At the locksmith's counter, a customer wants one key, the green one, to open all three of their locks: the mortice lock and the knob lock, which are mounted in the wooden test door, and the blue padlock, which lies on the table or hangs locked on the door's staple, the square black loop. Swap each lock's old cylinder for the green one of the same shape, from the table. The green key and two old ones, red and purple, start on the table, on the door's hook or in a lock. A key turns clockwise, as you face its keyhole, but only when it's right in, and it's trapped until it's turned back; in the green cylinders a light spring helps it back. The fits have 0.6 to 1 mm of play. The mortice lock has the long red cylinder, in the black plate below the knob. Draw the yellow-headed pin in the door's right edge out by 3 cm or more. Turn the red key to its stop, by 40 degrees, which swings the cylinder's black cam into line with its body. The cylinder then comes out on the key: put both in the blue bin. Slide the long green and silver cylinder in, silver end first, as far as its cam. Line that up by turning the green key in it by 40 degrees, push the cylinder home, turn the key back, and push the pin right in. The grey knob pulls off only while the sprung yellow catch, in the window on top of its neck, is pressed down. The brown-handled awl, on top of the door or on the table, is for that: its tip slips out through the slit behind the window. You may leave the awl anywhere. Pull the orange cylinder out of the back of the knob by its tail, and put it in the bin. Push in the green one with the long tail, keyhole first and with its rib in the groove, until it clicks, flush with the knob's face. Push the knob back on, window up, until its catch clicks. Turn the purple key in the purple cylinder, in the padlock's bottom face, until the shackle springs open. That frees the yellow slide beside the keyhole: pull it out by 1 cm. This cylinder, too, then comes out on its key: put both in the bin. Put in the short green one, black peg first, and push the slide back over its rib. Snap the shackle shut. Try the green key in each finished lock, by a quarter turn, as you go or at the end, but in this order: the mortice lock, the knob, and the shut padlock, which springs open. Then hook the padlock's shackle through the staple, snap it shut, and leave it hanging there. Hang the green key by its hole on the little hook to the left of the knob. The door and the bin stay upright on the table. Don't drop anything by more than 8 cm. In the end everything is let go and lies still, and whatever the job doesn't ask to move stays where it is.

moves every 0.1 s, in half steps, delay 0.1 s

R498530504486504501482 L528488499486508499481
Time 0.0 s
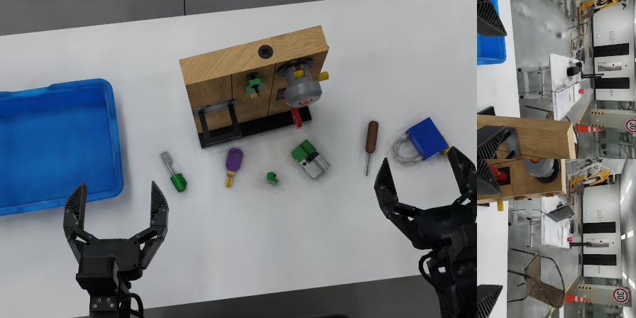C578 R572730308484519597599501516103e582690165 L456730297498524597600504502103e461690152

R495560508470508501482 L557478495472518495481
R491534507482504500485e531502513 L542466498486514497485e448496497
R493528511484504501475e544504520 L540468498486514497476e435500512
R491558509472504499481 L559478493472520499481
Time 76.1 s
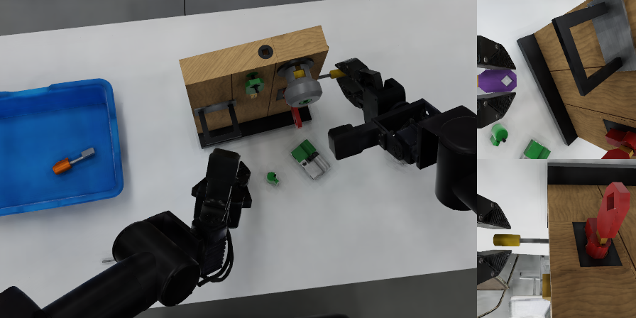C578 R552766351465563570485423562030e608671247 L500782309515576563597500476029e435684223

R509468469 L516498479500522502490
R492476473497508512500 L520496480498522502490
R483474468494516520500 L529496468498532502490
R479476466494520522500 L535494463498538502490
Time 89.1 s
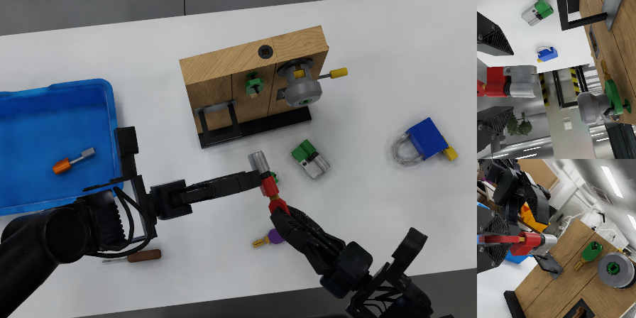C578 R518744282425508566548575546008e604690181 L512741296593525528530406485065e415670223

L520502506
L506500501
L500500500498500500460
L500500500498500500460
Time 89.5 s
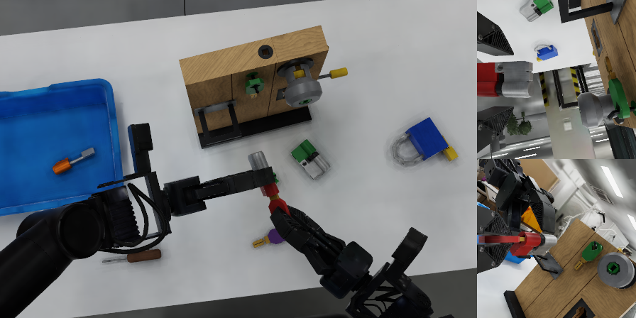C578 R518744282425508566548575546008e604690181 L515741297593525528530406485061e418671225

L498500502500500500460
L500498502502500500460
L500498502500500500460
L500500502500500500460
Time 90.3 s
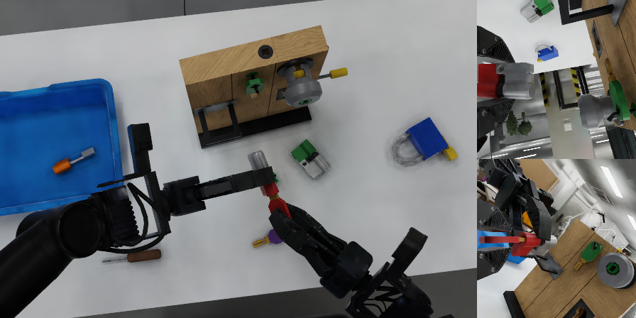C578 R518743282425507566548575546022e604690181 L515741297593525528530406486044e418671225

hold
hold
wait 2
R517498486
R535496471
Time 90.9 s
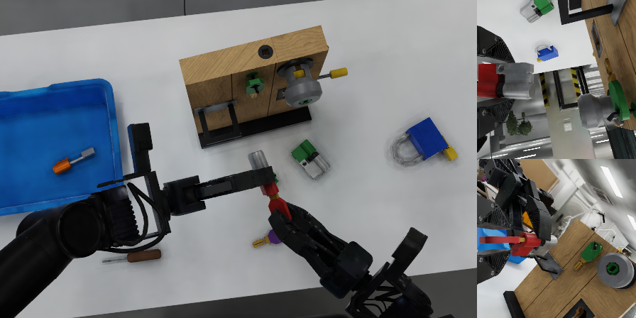C578 R518743282425507565548574547026e605690180 L515741297593525528530406486044e418671225

R548502462
R546502460
R538508483497502490500 L470504503495494506490
R533516507498502480500 L441508507493488513490
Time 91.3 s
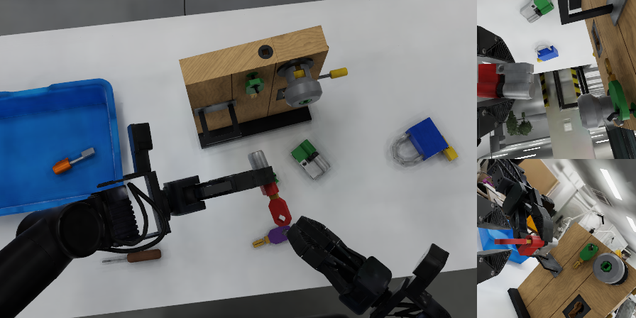C578 R526743276425508566549574547026e610686177 L515741297592526528531406486044e417671225

R529514517500500476500 L423510507492484517490
R519512510499500484500 L447506503495490512490
R515512509499500484507 L450508499493490511490
R517520514498502478507 L440510503491486515490e471488469
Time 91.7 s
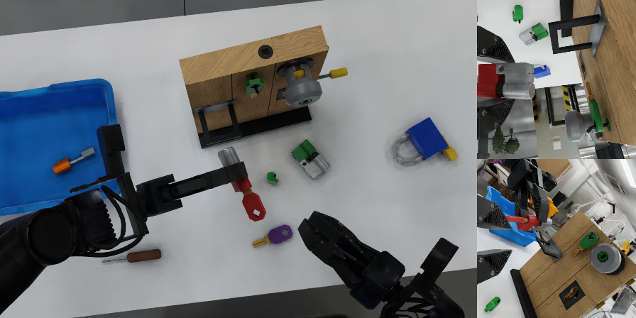C578 R530745278427519566559567546027e615683177 L503743299586536535541409494044e410667220

R520518520498500476506 L425512505490484517490e469486465
R513510513499500484500 L450508499493490509490
R509510517499500486526 L452508498493492509490
R506520519498500480525 L440512501493488515490
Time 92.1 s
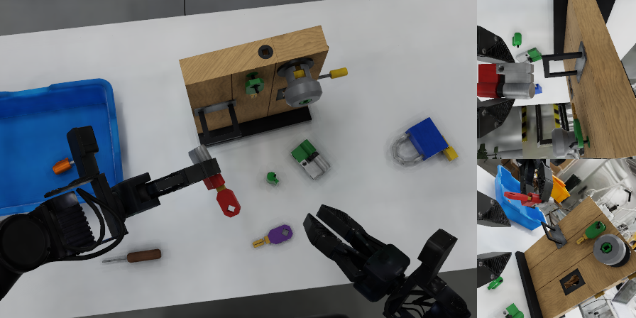C578 R533749281431530567568558545036e617682180 L491745300579547540550413503044e405664215

R506520525498498478519 L423512505492484517490
R503512514499498486507 L450506501493490509490
R503514516499498484511 L452508502493490511490
R502524518496496478510 L439512505493486515490
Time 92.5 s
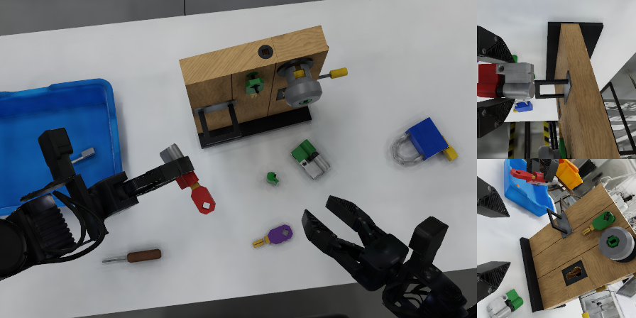C578 R535753285436539566575549544058e619682183 L479747301570556544557419512044e401661212

R502520526498496478507 L425510507492484517490
R502510520499498486500e497506516 L450506501495490512490
R500514518497496486500 L452506502495490510490
R504522524496496480500 L439510505493486513490
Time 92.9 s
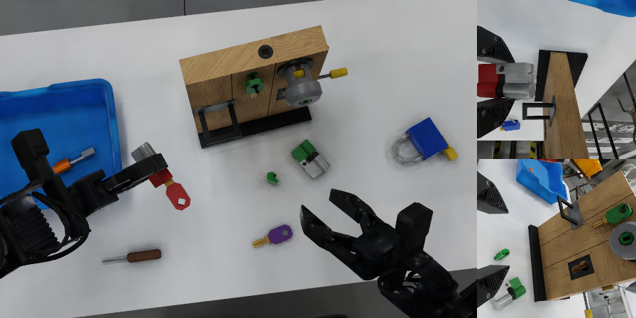C578 R535757289440549563580539545066e619683188 L467749303560565547563426521044e399658210

R503520530498496476500 L425512507492484517490
R500512520499498484500 L453504504495490512490e493498483
R500512518499496486500 L453504504495490512490e495500486
R502522520496494480500 L442512501493486513490
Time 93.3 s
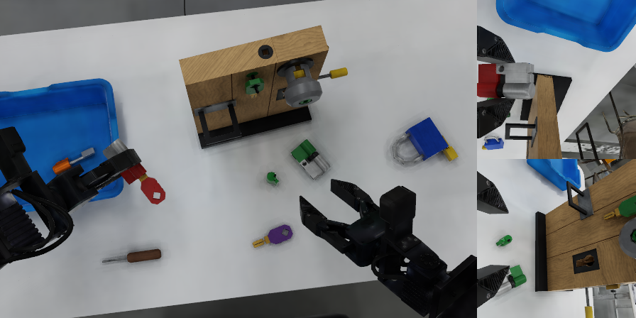C578 R536761293447558561584529546066e618684193 L455750305549572549568433530044e397656207

R504522526496494476500 L428516501493482515490
R500510520499498486500 L454508502495490510490
R500512520497496488500 L454508500495490512490
R504526518494494479500 L435510504493486515490
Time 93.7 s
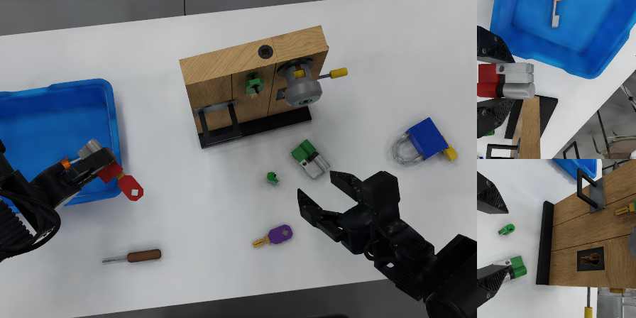C578 R536765297453567558586519548066e616686200 L443752306537578550571441539044e396655206

R503522530496494478500 L427508507492484517490
R498512520497496486500 L451504506497488512490
R502512520497496486500 L451504506497488510490
R504522520494494481500 L438510502493486513490
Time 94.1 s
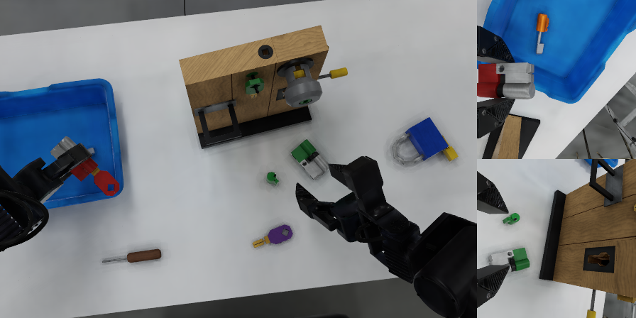C578 R537769301460574554586509551066e613687207 L432754307524583550572450548044e395654206

R501522528494492479500 L423512505492482517490
R500512522497496486500 L451504508497488512490
R502512522495496486500 L455506506497490510490
R504524520492492481500 L439510507495486514490
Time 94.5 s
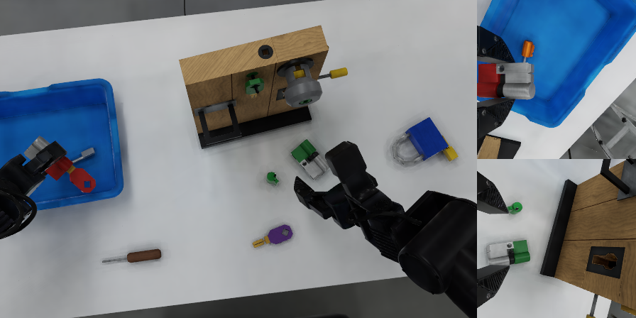C578 R537773304468581549584500554066e609688215 L420756308511587549571459557044e396654206

R503520530494492479500 L425510509492482517490e508516505
R500512520497494486500 L455506506495490512490e508514503
R500514520495494486500 L458514502497490510490
R506524523492492479500 L440522499493486513490
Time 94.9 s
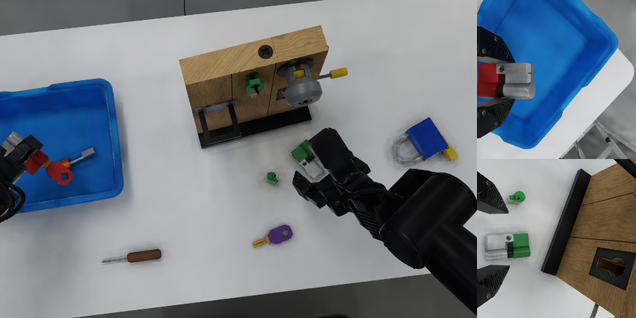C578 R538777308476586544581493559066e603688224 L408757310498589546569467565044e397656207

R501522530492492477500 L434522502493484515490
R498510520497496488500 L445534507495486514490
R497500508 L453550506495488512490
R504502498 L472538499497492508490
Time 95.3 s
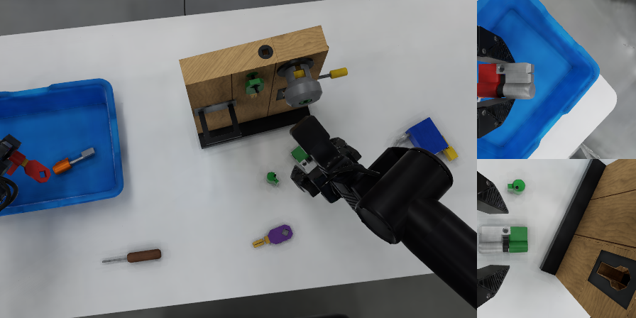C578 R538780312484590540577486562066e597687231 L395763311485590542564477573044e400659211

R504502498 L492538499
R504502498 L498546498
R504502498 L501550492
R504502498 L503540494
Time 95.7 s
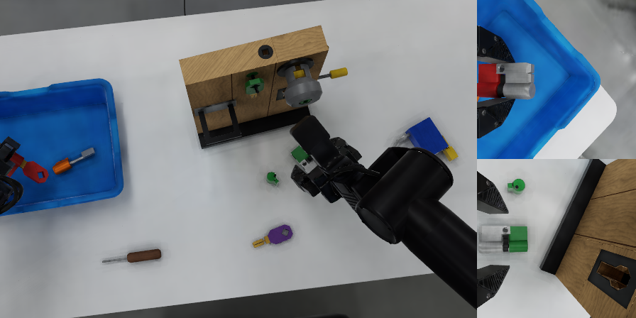C578 R538780312484590540577486562066e597687231 L393771312482589542563478575044e404664214

L501528494
L501524494
L501522494
L501522494
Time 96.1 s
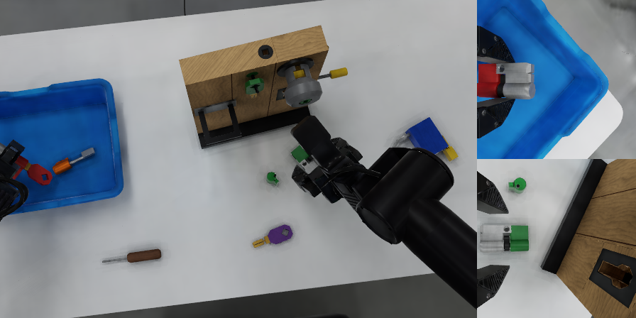C578 R539781312484590540577486562066e597687231 L393776312482589541563478575044e407666216

L501520494
L501518494
L501518494
L501516494
